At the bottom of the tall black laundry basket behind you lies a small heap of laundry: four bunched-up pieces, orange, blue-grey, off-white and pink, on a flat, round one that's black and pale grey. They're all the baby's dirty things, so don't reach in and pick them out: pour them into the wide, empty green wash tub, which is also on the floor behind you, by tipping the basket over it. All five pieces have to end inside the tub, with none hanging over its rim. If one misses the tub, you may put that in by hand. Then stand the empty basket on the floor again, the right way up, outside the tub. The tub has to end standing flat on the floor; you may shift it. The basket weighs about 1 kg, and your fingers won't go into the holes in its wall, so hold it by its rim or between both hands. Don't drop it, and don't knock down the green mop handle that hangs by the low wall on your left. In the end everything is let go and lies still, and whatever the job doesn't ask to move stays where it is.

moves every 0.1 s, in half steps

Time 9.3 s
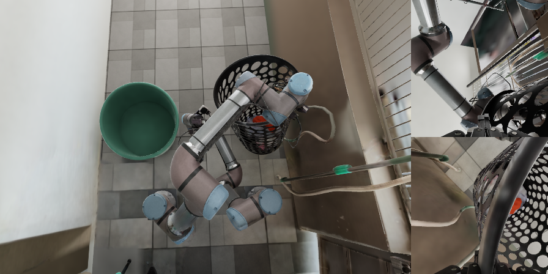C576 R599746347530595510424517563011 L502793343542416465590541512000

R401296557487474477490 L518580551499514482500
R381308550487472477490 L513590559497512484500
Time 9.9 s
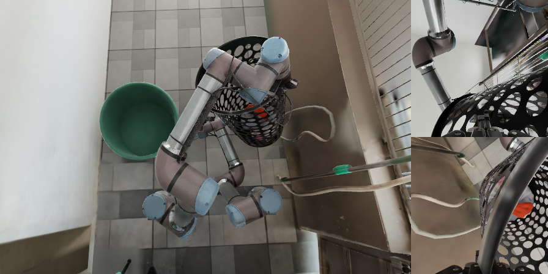C576 R576715356540591508418532547008 L504809354531412465595532504000

R313376525491474478492 L509586564489506487500
R305394523491476478492 L513578563488506489500
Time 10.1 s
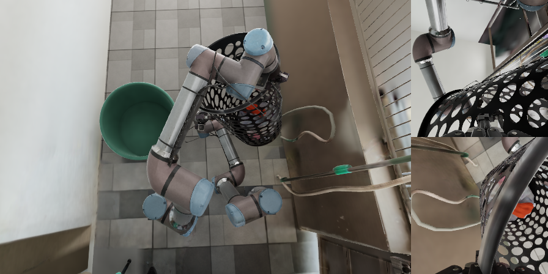C576 R565707358544589509417537542008 L504815358529410467596529502000

R299408522491476478492 L517570561488504489500
R293424524491476478492 L517558557488502489500
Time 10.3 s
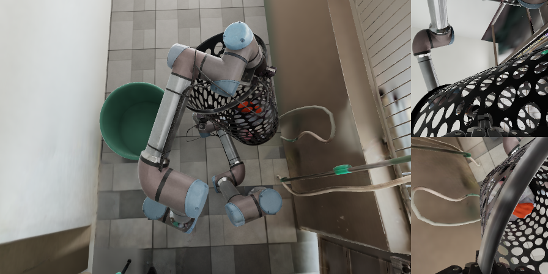C576 R552702360547588509417541537008 L505819361526409469596527501000

R291438526491476476492 L518550553488502491500
R288454530493476474492 L510534543488502491500
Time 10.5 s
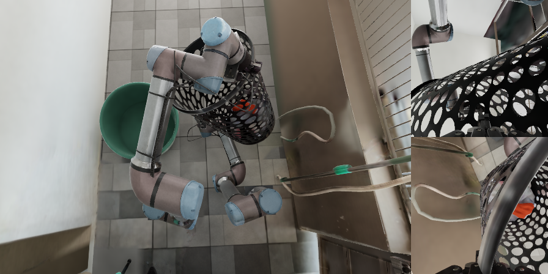C576 R540699362551586510417546532008 L506822365524408471597525500000

R288466534493478472492 L500522532488502491500
R306478535493480474492 L491512522490500492500
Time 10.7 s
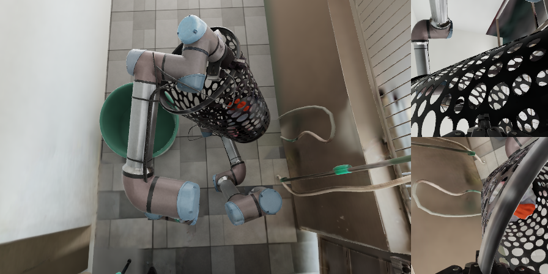C576 R527697364555583511418551527008 L506823367523407473597524499000

R322488534495482474492 L483508513490500492500
R357494527495484478492 L482508507492500494500
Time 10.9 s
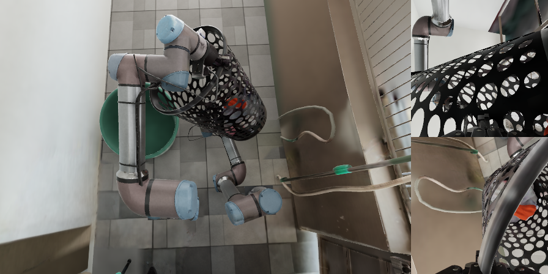C576 R516696367559580512420556523008 L505824368521406474598522498000

R383498522497488482492 L482506505494500494500
R421498514499492488492 L486506501
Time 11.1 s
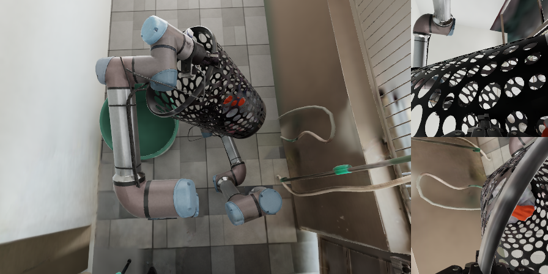C576 R508697368562578513422559520008 L504824368520405476598521498000

R452498508498494492492 L490506502
R474496503 L496504500
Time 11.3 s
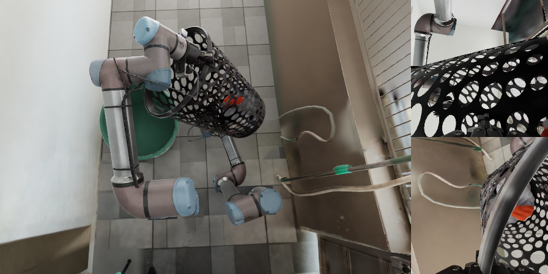C576 R505697369563576513423561519008 L503824368519405476598520498000

R488496499 L498504500
R494496498
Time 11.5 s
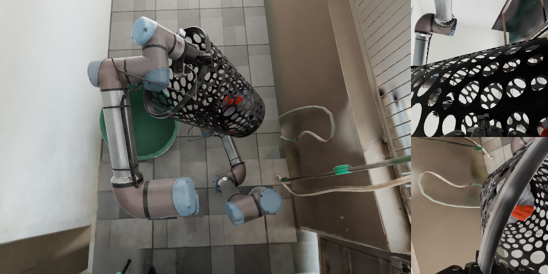C576 R504697369563576513423561518008 L503824368519405476598520498000

R498496498
R498494498
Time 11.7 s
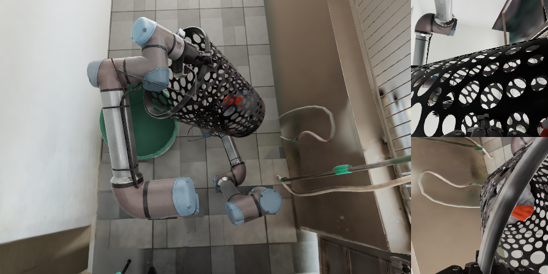C576 R504697369563576513423561518008 L503824368519405476598520498000

R500494498
R500494498
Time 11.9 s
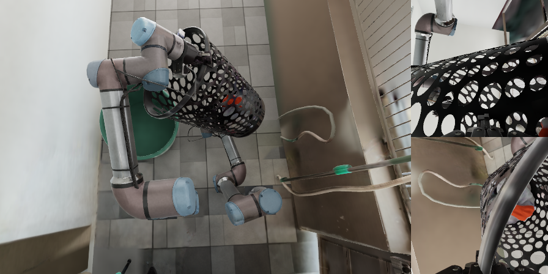C576 R503697369564576513423561518008 L503824368519405476598520498000

R502496498
R502496500
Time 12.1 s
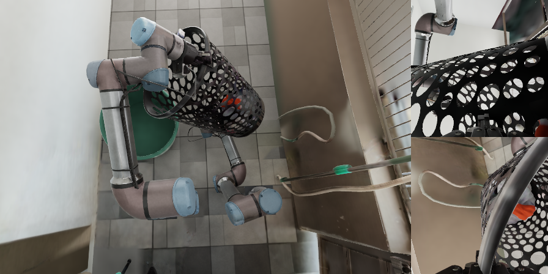C576 R503696369564576513423561518008 L503824368519405476598520498000

hold
hold
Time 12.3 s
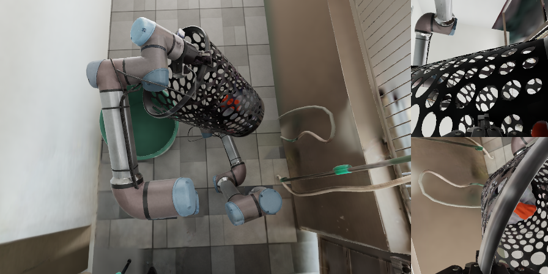C576 R503696369564576514423561518008 L503824368519405477598520498000

hold
hold
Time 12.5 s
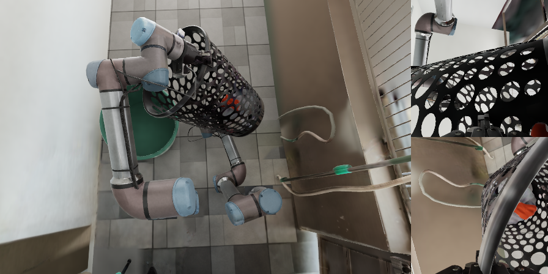C576 R503696369564576514423561518008 L503824368519405477598520498000

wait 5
R482506503500498498492 L496502502
R466508508498496494492 L492504502
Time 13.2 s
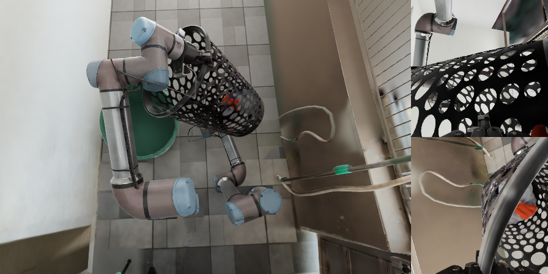C576 R503696369564576514423561518008 L503825368519405477598520498000

R433514515499494488492 L488508505498500498500
R407516520497490484492 L482510507496500496500
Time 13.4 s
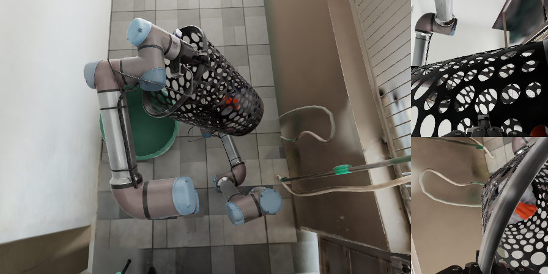C576 R500697370565574514424563517008 L502825368518404477598519498000

R371526526495486476492 L479516511496500496500
R342534531495484470492 L475520515494500494500
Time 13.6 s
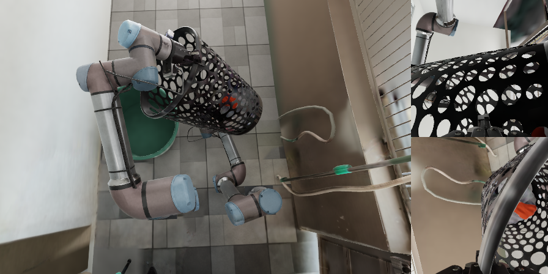C576 R493699372568572515427567515008 L501826369517404478598518498000

R320544530494480466492 L477520521494500494500
R307550527494478462492 L479520523494502492500
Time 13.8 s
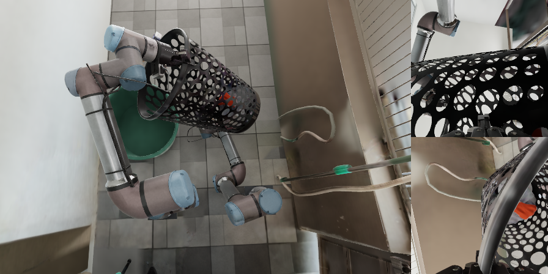C576 R483701374572567517431572511008 L500828370516404479599517498000

R301556521496476460492 L481516525494502492500
R299560517496476458492 L483512527494502492500
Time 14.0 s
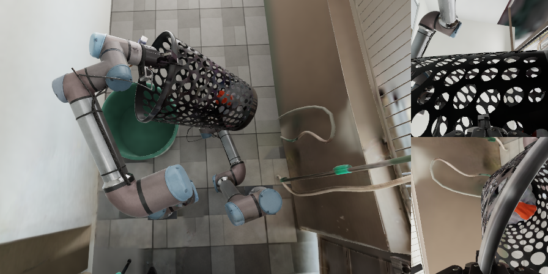C576 R471704375577561520437577507008 L499829371514403480599515497000

R297566510498474456492 L488506533492502494500
R297570506498472456492 L490500538492502494500
